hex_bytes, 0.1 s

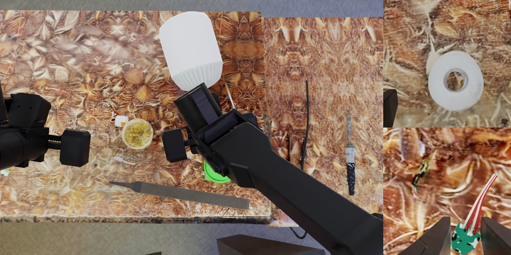R 31 584 193, -10 89 43, 97 0 23, 14. L -270 537 167, 7 91 41, 99 -1 -15, 74. Camera 636, 0 94 33, 100 0 0

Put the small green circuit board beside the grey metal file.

79C77F7C98B080B69FFFF800800800800800800239
